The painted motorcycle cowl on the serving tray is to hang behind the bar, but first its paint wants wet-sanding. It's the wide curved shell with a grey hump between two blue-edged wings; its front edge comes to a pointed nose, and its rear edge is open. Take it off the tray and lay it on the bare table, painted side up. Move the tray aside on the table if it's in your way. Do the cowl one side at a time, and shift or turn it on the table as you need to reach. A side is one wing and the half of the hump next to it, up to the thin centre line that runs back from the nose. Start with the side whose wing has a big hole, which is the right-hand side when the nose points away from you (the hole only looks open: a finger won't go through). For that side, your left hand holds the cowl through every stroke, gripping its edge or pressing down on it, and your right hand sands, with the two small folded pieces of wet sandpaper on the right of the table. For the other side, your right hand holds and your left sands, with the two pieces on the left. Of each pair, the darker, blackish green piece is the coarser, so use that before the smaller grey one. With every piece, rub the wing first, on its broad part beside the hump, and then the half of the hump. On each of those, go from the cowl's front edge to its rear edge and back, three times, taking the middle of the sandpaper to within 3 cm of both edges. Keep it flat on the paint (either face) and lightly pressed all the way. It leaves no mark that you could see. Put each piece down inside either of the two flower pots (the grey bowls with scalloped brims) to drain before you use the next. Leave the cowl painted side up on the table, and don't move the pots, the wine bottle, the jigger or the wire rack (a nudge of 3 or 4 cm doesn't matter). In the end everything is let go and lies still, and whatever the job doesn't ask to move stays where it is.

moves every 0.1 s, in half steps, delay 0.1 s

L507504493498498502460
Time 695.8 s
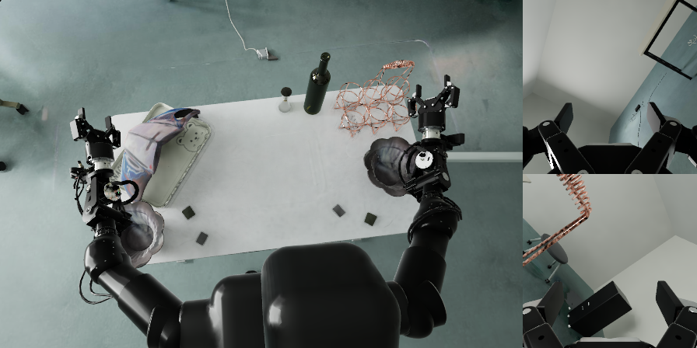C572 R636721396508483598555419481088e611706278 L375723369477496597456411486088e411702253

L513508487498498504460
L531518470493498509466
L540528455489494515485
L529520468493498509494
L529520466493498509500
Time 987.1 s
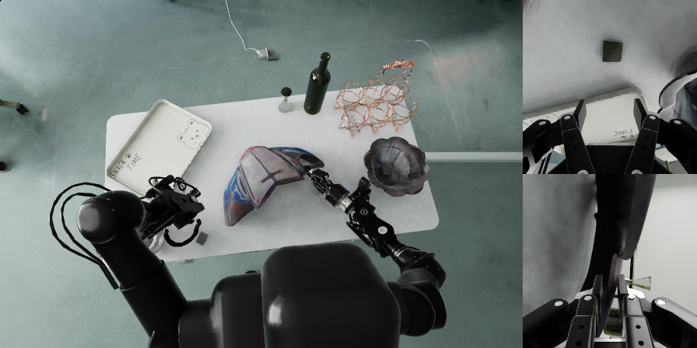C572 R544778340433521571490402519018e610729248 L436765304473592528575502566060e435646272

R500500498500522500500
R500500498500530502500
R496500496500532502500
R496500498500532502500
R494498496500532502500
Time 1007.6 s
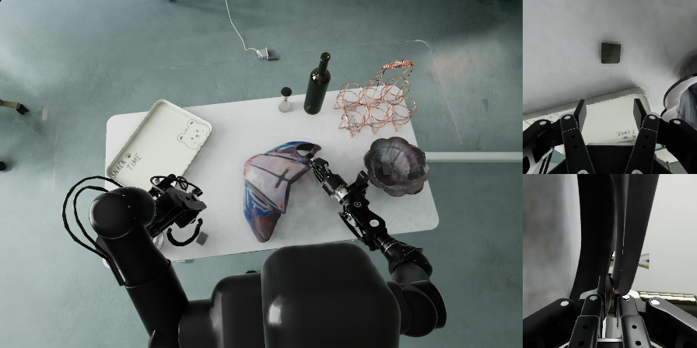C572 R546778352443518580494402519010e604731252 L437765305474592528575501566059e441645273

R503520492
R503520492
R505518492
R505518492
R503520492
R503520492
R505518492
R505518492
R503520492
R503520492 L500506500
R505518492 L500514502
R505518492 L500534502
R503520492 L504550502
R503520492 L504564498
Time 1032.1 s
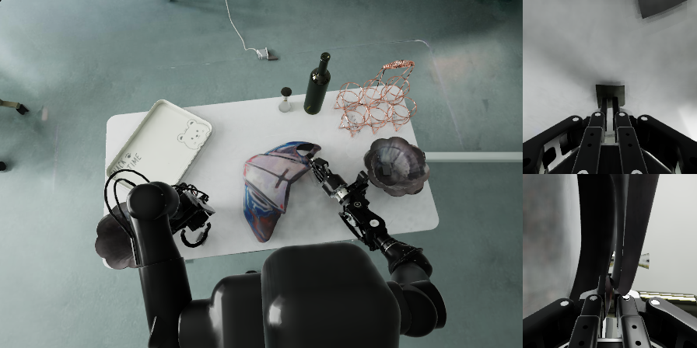C572 R546778352443518580494402519010e604731252 L439791306474592527575502566018e445668283

R505518492 L500444506502500500532
R505518492 L498438506502500500520
R505520492 L498438504500500500509
R505520492 L500438506
R505518492 L500438506
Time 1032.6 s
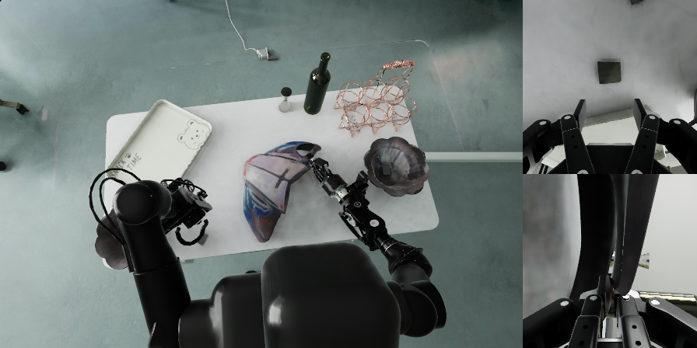C572 R546778352443518580494402519010e604731252 L439777306473593527575503566059e444655280

R505518492 L500440504
R505520492 L500440504
R503520492 L500462506
R505518492 L500486506
R505518492
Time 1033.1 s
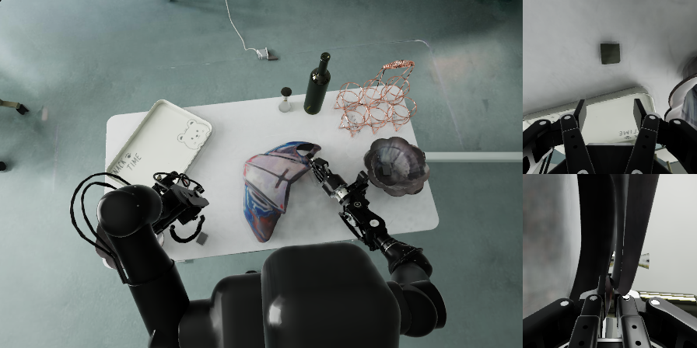C572 R546778352443518580494402519010e604731252 L438765306473592527575502566059e444645274

R505520492
R503520492
R505518492
R505518492
R503520492
R503520492
R505518492
R505518492
R503520492
R503520492
R505518492 L502506500
R505518492 L502510500
R503520492 L504524500502498500500
R505520492 L504534502502496500500
R505518492 L504548498
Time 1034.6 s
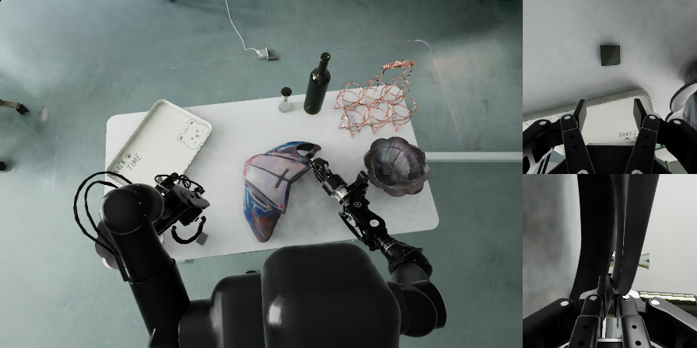C572 R546778352443518580494402519010e604731252 L438769306473592528574502567059e444648276

R505518492 L504554500500498498500
R505520492 L506556499498496498500
R505520492 L506556499498496500500
R505518492 L506556500500496500500
R505518492 L504554498
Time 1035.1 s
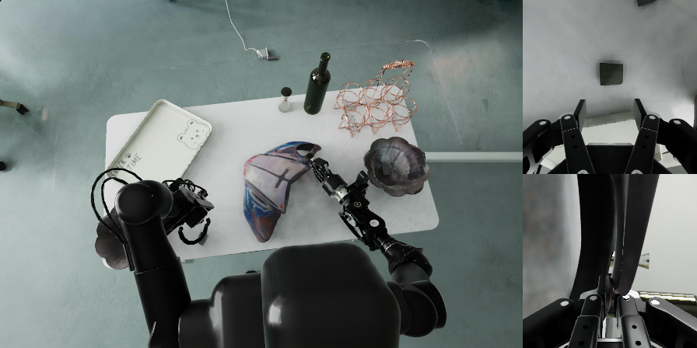C572 R546778352443518580494402519010e604731252 L439782306472592526572502569059e444659281

R505520492 L504536500
R505520492 L502528502
R505518492 L501526506502498500500
R505518492 L502522504
R505520492 L501516506
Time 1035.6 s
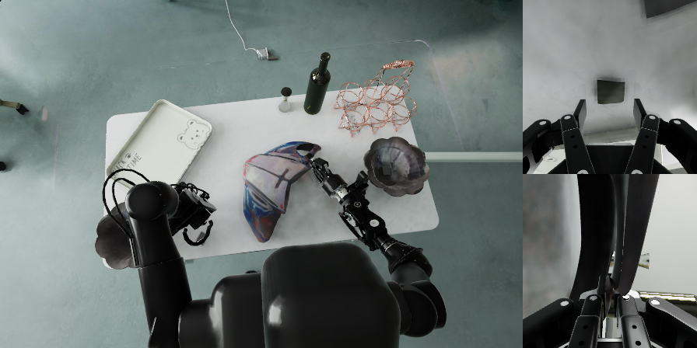C572 R546778352443518580494402519010e604731252 L439790306472592526571502570059e445668283

R505520492 L499514508
R505518492 L500510506
R505518492 L502508502
R505520492 L502506504
R505520492 L502508504
